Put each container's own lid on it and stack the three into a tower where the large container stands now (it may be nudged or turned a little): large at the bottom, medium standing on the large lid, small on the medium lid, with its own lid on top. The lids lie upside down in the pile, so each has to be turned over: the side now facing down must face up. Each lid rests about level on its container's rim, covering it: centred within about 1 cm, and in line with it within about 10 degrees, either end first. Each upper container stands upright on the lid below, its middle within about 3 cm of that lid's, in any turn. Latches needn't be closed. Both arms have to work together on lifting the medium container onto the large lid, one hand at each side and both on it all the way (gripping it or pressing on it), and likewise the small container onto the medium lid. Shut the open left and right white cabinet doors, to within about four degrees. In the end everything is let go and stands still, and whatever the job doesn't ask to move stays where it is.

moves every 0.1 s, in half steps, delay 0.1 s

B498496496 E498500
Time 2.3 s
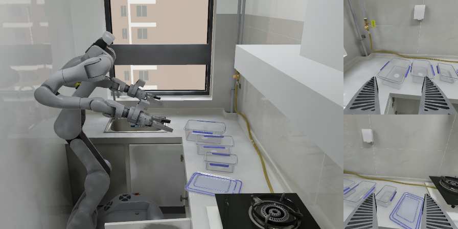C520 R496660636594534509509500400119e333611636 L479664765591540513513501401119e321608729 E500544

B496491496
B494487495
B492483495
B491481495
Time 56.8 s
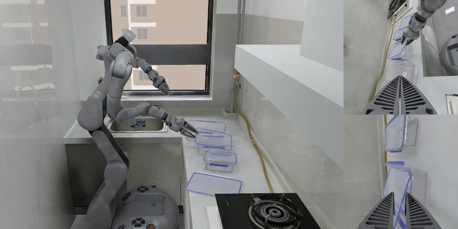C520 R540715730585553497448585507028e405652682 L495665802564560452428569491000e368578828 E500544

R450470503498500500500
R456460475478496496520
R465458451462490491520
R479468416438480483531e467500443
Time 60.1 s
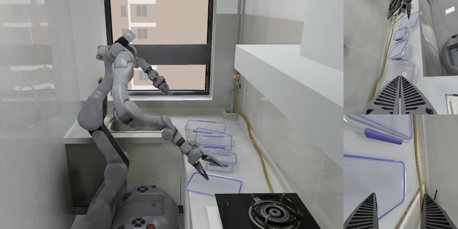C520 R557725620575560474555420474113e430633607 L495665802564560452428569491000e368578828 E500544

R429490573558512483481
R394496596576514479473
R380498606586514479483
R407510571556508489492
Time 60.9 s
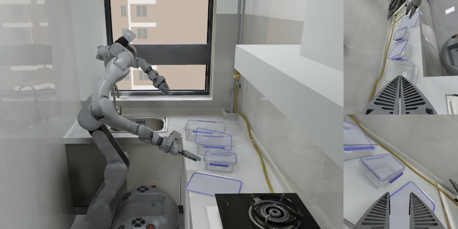C520 R534718648588546505528457414050e399626607 L495665802564560452428569491000e368578828 E500544

R443488565556514487482
R439478591578520481482
R442480613594524483491
R464478611594526487500
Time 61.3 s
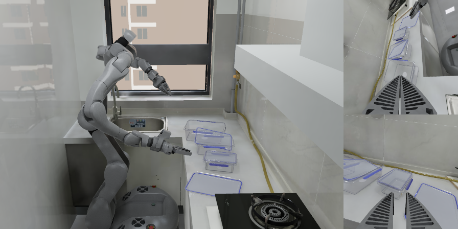C520 R522715666593533514516498401031e388631620 L495665802564560452428569491000e368578828 E500544

R494476616594526491500e472556630
R508480618594524495500e488552632
R524486626594522501500
R536490631592520505500
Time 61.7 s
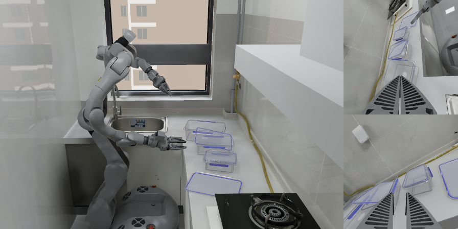C520 R519713691596520517501561420031e383641644 L495665802564560452428569491000e368578828 E500544

R544490633592520507500
R544492635594520507500
R540494639592518507500e534508635
R538494637590516507500e540498635
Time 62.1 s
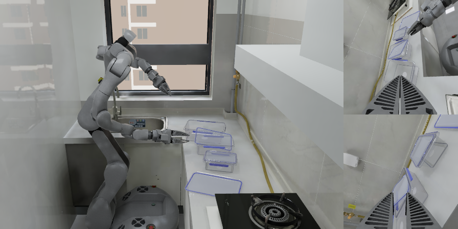C520 R526712718598515516489596475031e388647667 L495665802564560452428569491000e368578828 E500544

R532496612576514507500
R527496594562510507500
R521498560540508505500
R515496538526506502500
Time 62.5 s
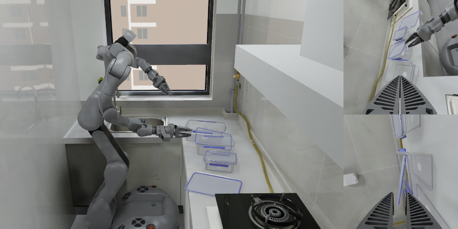C520 R532711740598512514484595527031e395646686 L495665802564560452428569491000e368578828 E500544

R508500516512502500500
R504500504
R502502496
R500502494
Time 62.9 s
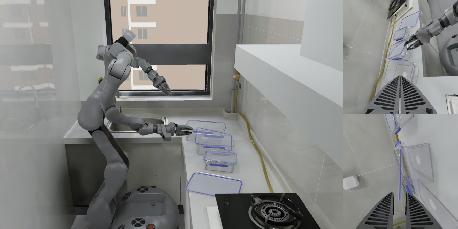C520 R533710742598512514484593532031e398646689 L495665802564560452428569491000e368578828 E500544

R500502494
R500502494
R500502496
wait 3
R506502500
R512504502
R530504506
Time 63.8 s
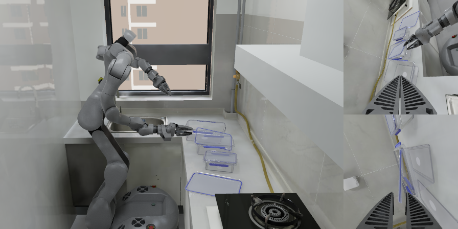C520 R533711741598512514484593532031e398646689 L495665802564560452428569491000e368578828 E500544

R546502509
R554500511
R554500511
R536498509500500500482e532512496
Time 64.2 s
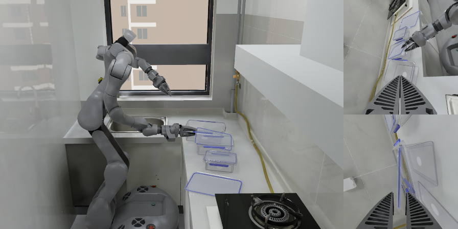C520 R542713743598512514484593532031e405648691 L495665802564560452428569491000e368578828 E500544

R518496506500500500482e516510488
R508496498498500500479
R504496496498502500489
R500494500498502498495
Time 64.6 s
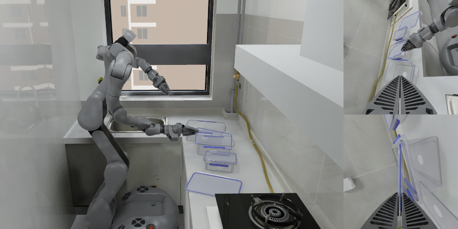C520 R544712743598512514484593533005e407649690 L495665802564560452428569491000e368578828 E500544

R498492502496500498495e500504490
R498474506486498494495e496506486
R500458500476500490495
R502472494468498492495
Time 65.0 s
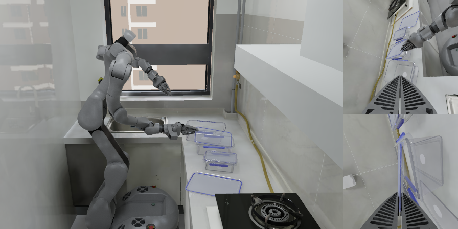C520 R543709744598511514486595527005e407650689 L495665802564560452428569491000e368578828 E500544

R504496488462498493495
R506508484468498494495
R506508490478498496495
R504502496488500498495
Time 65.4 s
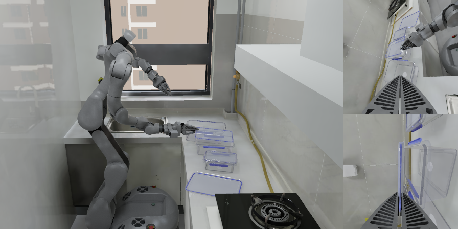C520 R544709743599510513489599506005e408650688 L495665802564560452428569491000e368578828 E500544

R502496498
R502494502
R502492504
R502492502
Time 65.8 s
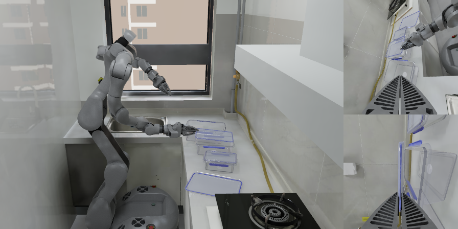C520 R544710742599510512489599502005e409650689 L495665802564560452428569491000e368578828 E500544

R502492502
R502494502
R502496502
hold
hold
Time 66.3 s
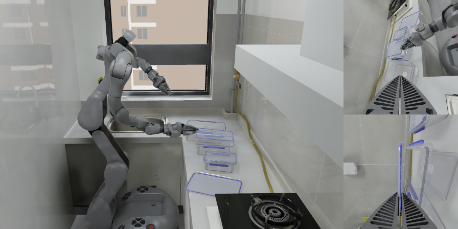C520 R544709742599510512490599502005e409650689 L495665802564560452428569491000e368578828 E500544

hold
R500502500
R500504500
R502512500502500504495
R502518498502502506495
R502526498502502506508
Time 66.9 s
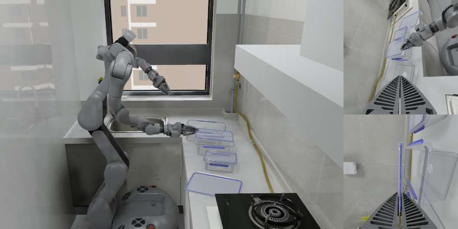C520 R544710743599510512489599502005e409650689 L495665802564560452428569491000e368578828 E500544

R502532500
R502524500502500502514
R502514502502500502507
R502506500504500512509e492510474
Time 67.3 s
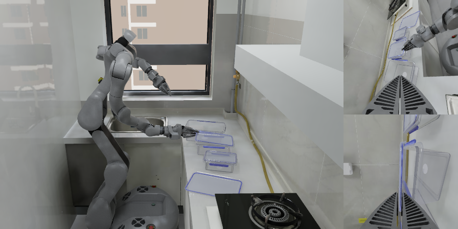C520 R544715743599512512487599502014e411650689 L495665802564560452428569491000e368578828 E500544

R504504498506500522505e479512458
R506498488504502532511
R502500490505502542509
R498498492507500544509
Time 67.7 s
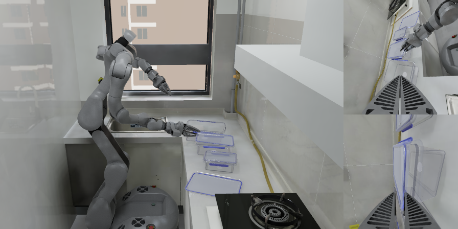C520 R546715743595530512469595505023e408652684 L495665802564560452428569491000e368578828 E500544

R498496492505500540506
R488494496504500524500
R480492500502500512500
R464502503
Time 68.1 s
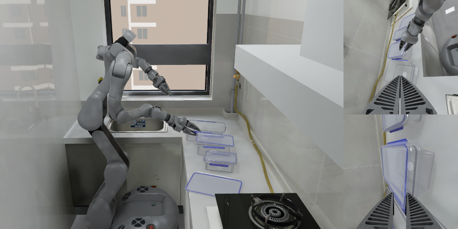C520 R545714743585550514448585508030e407653679 L495665802564560452428569491000e368578828 E500544

R456504503
R452490501e458486499
R452474497498500500500e456486497
R456470475484496496515
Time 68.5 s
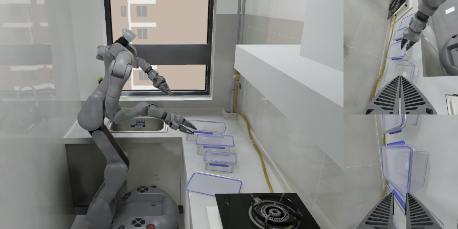C520 R538711743585551513448585507030e403652678 L495665802564560452428569491000e368578828 E500544

R467470448470492490515
R483486400450486481524
R494500370434482477518
R500510356424478473525
